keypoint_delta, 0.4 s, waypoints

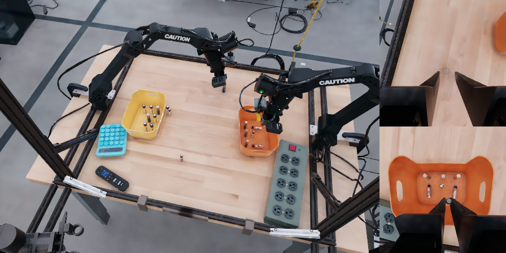R 279 899 626, -24 97 2, 8 0 100, 9. L 142 917 858, 38 92 0, -2 1 -100, 30. Camera 993, 0 83 56, 100 0 0

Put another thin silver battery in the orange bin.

R502548499496499511494498493 L508533501499500504499500495
